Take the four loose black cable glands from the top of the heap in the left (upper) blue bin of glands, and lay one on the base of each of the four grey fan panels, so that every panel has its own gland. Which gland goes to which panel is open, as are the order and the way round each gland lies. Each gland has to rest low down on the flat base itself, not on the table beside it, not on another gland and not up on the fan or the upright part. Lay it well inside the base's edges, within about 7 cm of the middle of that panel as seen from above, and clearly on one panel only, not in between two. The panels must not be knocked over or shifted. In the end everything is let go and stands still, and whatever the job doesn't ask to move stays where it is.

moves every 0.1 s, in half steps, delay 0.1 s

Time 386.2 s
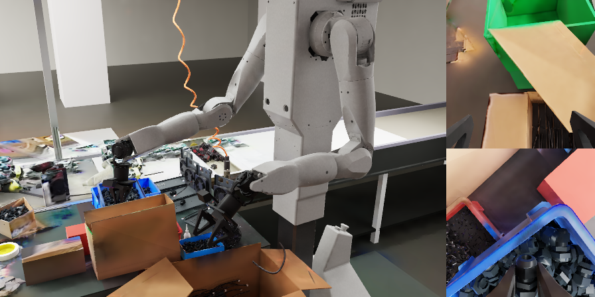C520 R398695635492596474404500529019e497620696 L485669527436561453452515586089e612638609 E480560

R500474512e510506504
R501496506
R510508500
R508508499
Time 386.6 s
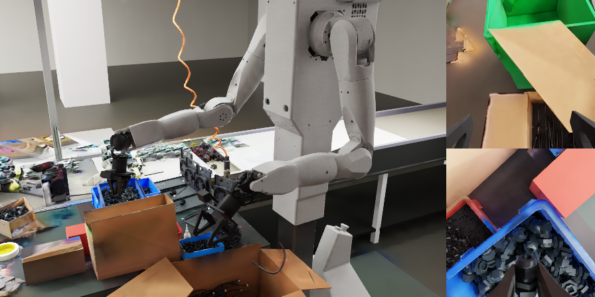C520 R396689637491596474404499529019e498621697 L485669527436561453452515586089e612638609 E480560

R506506501
R504504503
R504504503
R504504501
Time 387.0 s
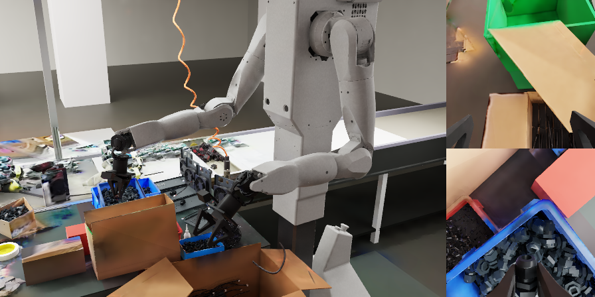C520 R397689637491596474404499529019e498621697 L485669527436561453452515586089e612638609 E480560

hold
hold
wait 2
R503496521
R508492540
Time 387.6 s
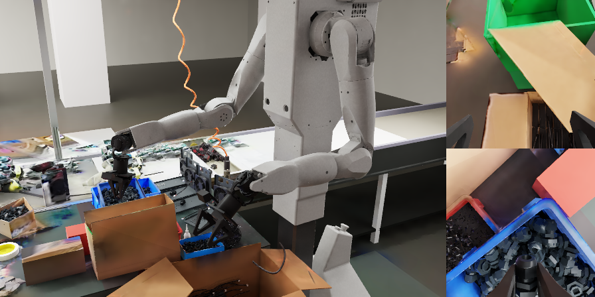C520 R398689637492596474404500529019e500622700 L485669527436561453452515586089e612638609 E480560

R517492582
R519490621
R523494646
R524496648
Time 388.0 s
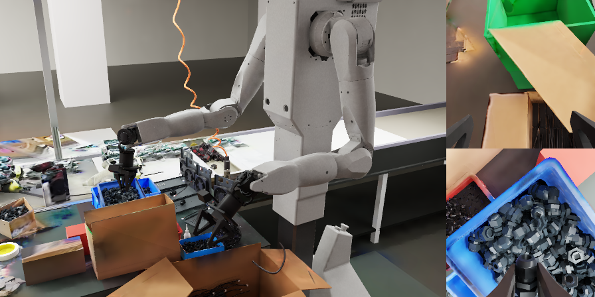C520 R402686651492596474404500528019e504626710 L485669527436561453452515586089e612638609 E480560

R527500642504504501490e550520591
R528498638504506501490e551516581
R529502632504514499490
R534508629503520496490
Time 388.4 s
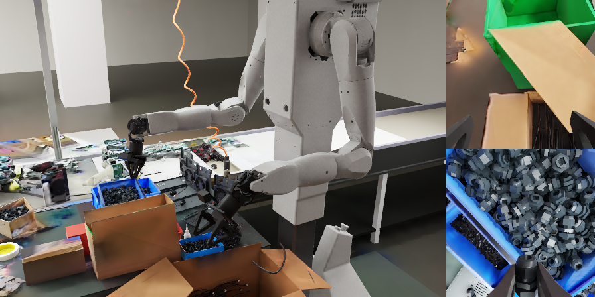C520 R407685682490597477406499535019e515630730 L485669527436561453452515586089e612638609 E480560

R531514635505526497490
R528516638507528495490
R529520632505530495490e549508532
R527522630505530497490e547510520
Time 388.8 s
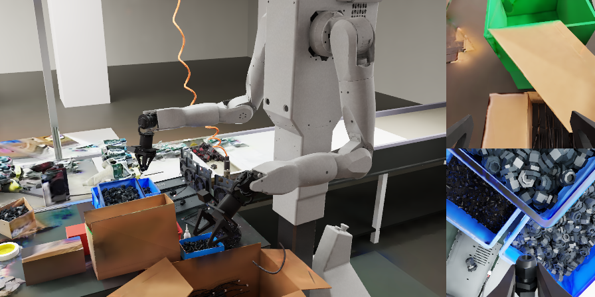C520 R412687710489598482415500553019e524631741 L485669527436561453452515586089e612638609 E480560

R528528626505530497490
R532536617505528495490
R529540620503528494490
R526544624505530495490e523506496
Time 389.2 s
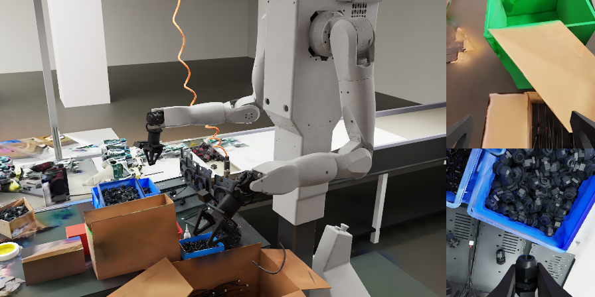C520 R416693736487598487428500570019e531632744 L485669527436561453452515586089e612638609 E480560

R529554618505530495490e517510481
R532566604503528496490
R533590570501522496490
R528604553501518496490
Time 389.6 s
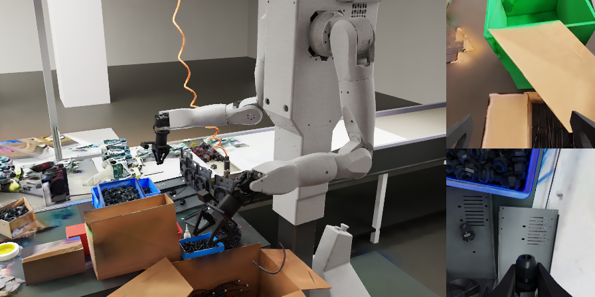C520 R422705760488599494445498583019e533633742 L485669527436561453452515586089e612638609 E480560

R524604524498512498490
R512592500496506499490e473504455
R502568490e472502463
R496552489
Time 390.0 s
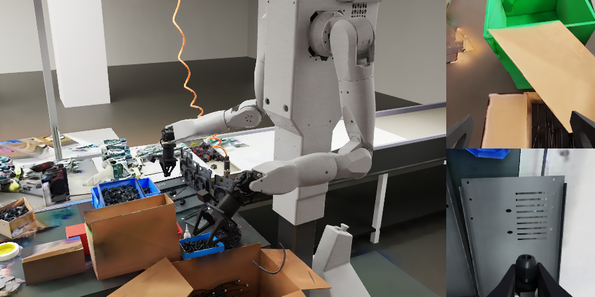C520 R428726765490599495451500587019e531634737 L484669527436561453452515586089e612638609 E480560

R495532491
R490518496
R490506500499500504523
R490500498500498502523
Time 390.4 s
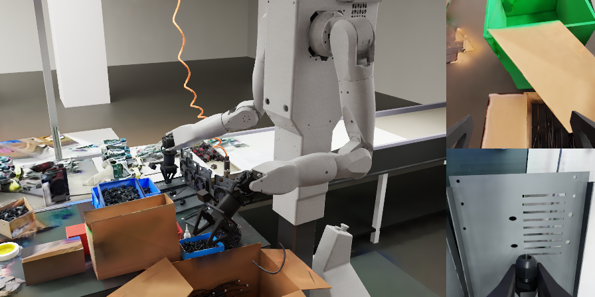C520 R428731764490599494450500587022e528634734 L484669527436561453452515586089e612638609 E480560

R494498499500500502517
R492496501
R492496499
R494496501
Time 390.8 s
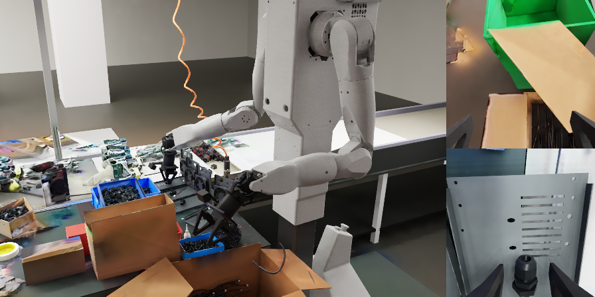C520 R428731764490599495450500587041e528634734 L484669527436561453452515586089e612638609 E480560

R494498499
R496498499
R496498499
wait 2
R500484500
R500468500
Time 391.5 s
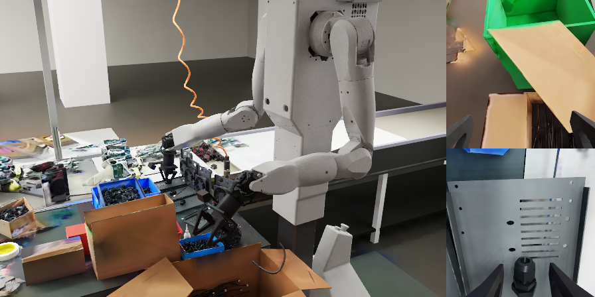C520 R427730763489599494450500586041e528634735 L484669527436561453452515586089e612638609 E480560

R500438502
R507422507
R511418510
R510418512
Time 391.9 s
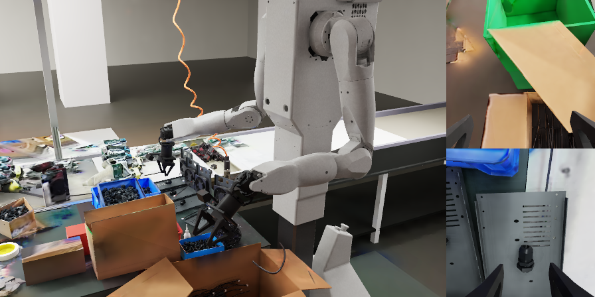C520 R426714762488599492450501587041e533634737 L484669527436561453452515586089e612638609 E480560

R507430509
R504442511e512502500
R505470509e504504488
R504494499
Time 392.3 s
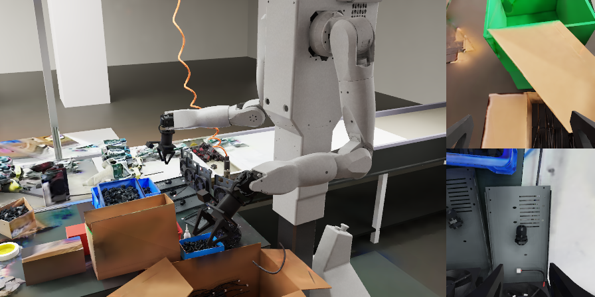C520 R426702766488599495450498587041e537634740 L484669527436561453452515586089e612638609 E480560

R506508489
R503504494
hold
hold
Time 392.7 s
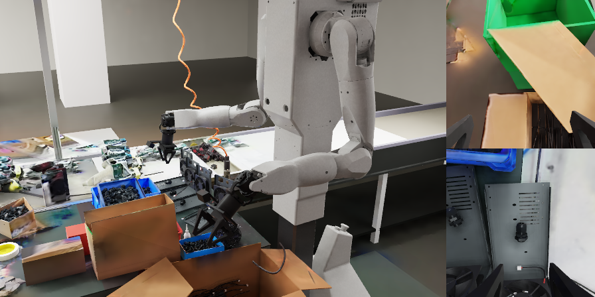C520 R427702765488599495450499587041e537635739 L484669527436561454452515586089e612638609 E480560

hold
hold
hold
hold
